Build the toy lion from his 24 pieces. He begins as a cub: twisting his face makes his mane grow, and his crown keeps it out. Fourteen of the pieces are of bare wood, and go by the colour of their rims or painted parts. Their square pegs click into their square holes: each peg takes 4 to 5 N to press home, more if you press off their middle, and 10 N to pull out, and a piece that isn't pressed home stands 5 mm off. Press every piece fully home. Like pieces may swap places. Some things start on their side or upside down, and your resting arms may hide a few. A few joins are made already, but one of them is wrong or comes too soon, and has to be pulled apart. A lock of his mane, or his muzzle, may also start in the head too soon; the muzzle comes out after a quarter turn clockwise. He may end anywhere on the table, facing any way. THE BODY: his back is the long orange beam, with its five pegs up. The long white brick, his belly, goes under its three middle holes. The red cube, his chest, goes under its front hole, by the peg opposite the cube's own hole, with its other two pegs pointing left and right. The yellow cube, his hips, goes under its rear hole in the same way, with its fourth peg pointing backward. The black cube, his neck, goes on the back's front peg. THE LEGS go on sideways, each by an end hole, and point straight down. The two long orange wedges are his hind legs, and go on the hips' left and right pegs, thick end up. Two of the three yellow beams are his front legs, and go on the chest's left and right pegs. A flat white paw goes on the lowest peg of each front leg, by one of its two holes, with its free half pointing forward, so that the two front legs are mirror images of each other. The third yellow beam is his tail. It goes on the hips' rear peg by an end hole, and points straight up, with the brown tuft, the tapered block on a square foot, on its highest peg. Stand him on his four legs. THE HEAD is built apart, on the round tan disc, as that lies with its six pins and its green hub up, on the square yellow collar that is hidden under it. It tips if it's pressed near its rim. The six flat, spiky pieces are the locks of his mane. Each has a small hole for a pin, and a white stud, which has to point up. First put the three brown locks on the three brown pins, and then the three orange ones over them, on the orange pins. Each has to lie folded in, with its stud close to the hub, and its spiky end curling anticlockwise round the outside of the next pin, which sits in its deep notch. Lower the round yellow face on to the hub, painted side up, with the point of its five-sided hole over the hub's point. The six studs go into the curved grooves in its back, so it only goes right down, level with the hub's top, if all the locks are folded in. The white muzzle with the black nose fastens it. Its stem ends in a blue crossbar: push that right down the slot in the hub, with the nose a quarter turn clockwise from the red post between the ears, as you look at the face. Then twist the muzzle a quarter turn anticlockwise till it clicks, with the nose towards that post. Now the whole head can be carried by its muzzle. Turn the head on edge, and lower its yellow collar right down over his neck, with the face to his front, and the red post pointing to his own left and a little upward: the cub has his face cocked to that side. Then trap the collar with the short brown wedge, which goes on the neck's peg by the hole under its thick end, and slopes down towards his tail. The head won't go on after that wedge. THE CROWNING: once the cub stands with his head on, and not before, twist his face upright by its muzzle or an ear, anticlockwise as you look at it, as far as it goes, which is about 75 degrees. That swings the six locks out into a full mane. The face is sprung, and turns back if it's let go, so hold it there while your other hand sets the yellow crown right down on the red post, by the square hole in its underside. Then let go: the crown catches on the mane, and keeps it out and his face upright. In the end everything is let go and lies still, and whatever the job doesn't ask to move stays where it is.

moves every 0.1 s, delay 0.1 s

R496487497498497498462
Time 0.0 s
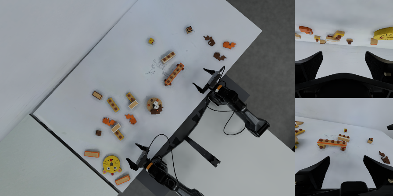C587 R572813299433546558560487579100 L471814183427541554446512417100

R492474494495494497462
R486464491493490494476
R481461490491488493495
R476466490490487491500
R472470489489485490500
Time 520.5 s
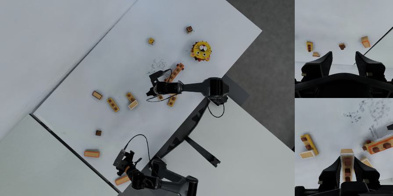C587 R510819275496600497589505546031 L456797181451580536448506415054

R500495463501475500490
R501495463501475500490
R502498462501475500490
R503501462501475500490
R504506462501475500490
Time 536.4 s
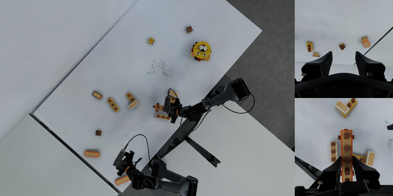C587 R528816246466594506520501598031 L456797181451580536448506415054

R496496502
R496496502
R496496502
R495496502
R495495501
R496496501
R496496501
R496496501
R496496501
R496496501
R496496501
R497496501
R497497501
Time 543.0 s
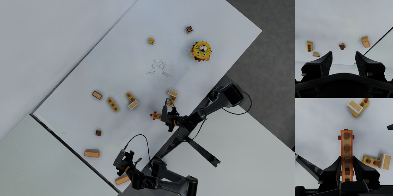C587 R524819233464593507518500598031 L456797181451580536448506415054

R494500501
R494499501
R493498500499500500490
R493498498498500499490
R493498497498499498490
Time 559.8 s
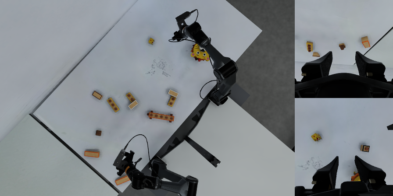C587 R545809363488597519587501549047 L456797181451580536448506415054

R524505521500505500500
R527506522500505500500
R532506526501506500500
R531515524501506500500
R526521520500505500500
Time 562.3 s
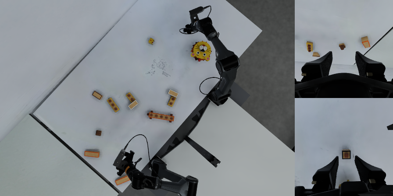C587 R563823378491597522592500538047 L456797181451580536448506415054

R501503500
R501503500
R501503500
R500503500
R500503500
R501503500
R500502500
R500502500
R500502500
R500502500
R500502500
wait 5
R499508501
R498515502
R498519502
R497516501
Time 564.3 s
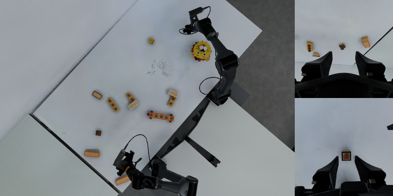C587 R563827378491597521593500538047 L456797181451580536448506415054

R497512501
R497509501
R498505501
R498505501
R498506501
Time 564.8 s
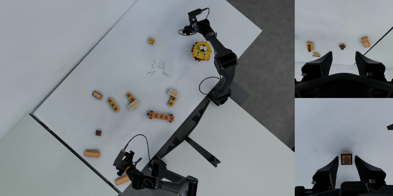C587 R563832378491597521593500538047 L456797181451580536448506415054

R497506500
R497506500
R497506500
R498504500
R498502500
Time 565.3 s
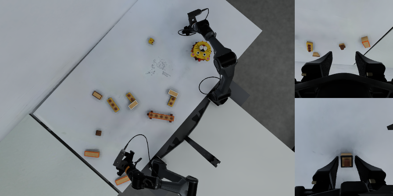C587 R563835379491597521593500538047 L456797181451580536448506415054

R498501499
R498500499
R498500499
R498500499
R498499499
R498499500
hold
R499499500500499500460
R499499500500499500460
R499499500500499500467
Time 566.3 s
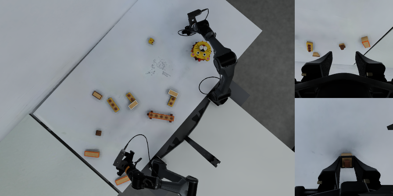C587 R563835379491597521593501538032 L456797181451580536448506415054

R499499500500499500470
R499499500500499500470
R499499500500500500470
R495487498501499499490
R491474495
R481472487500497500490
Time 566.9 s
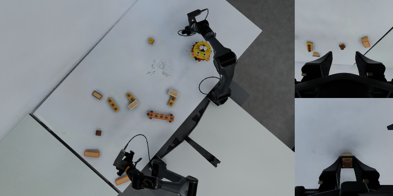C587 R562835378491597520592501538031 L456797181451580536448506415054

R473473481500495500490
R474481482500495500490
R472486479500495499490
R471488477500495499490
R470488474501494499490
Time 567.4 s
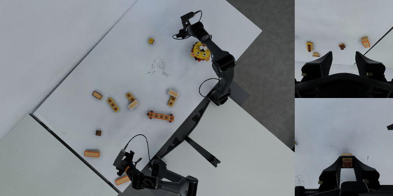C587 R551829370489598518589502545031 L456797181451580536448506415054

R470489471500494499490
R472491469500494499490
R473492468499494499490
R483494478500496499490
R485493477500496499490
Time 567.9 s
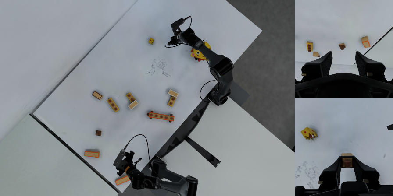C587 R538827358487598516585502553030 L456797181451580536448506415054

R483493473500495499490
R479492468500494499490
R485493476500496499490
R486493475500496499490
R486493472500496498490
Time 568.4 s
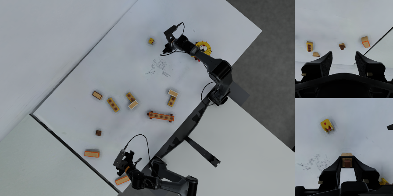C587 R530826347486598514580503559030 L456797181451580536448506415054

R483492466500494498490
R488493475501496499490
R490493474501496499490
R489492470501495499490
R486491465501494499490
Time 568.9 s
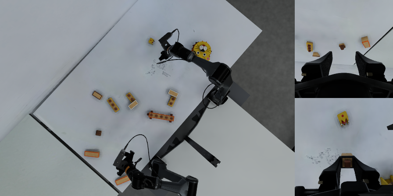C587 R523825335486598512576503565030 L456797181451580536448506415054

R486491460501493499490
R488492459500493499490
R489492459500494499490
R494493474501496499490
R496493474501496499490
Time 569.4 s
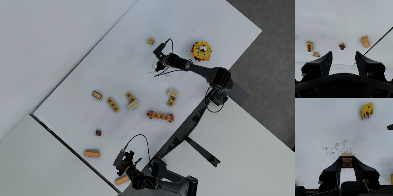C587 R516823318485598510569503572030 L456797181451580536448506415054

R497492469501495499490
R496492462501494499490
R496492458501493499490
R497492458501493499490
R499491459502493499490
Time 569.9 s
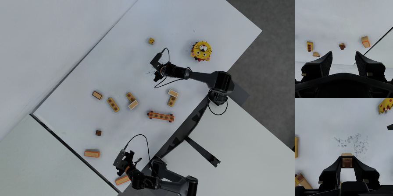C587 R513821303485598508562503578030 L456797181451580536448506415054

R501491459502493499490
R503491458502493499490
R504492459502494499490
R506492459502494500490
R508492460502493500490
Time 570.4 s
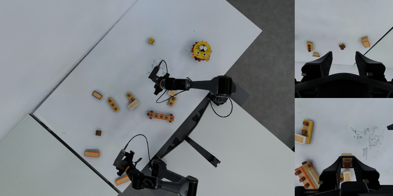C587 R513819284484598507553502585030 L456797181451580536448506415054

R509491460502493500490
R510491460502493500490
R512491461502493500490
R514492461502493500490
R516492462502493500490
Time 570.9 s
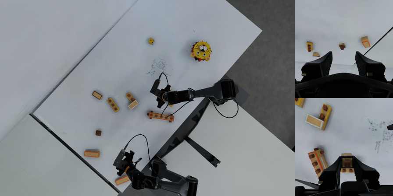C587 R516817265483598506542502591030 L456797181451580536448506415054

R518492463502493501490
R519491464502492501490
R521491465502492501490
R522492466502492501490
R522492469502493501490
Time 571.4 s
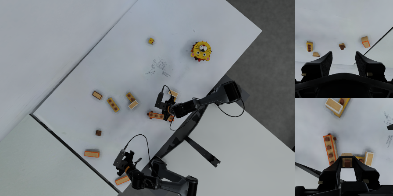C587 R523815248481598504530501595031 L456797181451580536448506415054

R515494481502496501490
R513495485502497501490
R513497487502497502490
R513497487502496502490
R511497489502497502490
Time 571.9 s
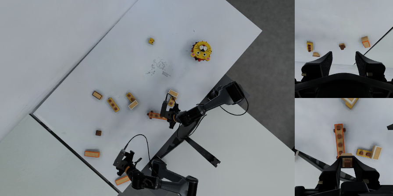C587 R530814237480598504523501597031 L456797181451580536448506415054

R507496492501498502490
R505499495
R503501497501499502490
R502503498
R501503498
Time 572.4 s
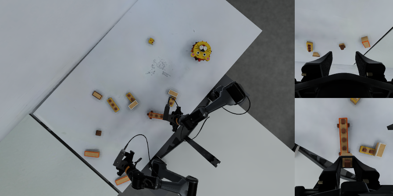C587 R533815233480598503520501598031 L456797181451580536448506415054

R501504498501499502490
R501504498
R500502499
hold
R498499501
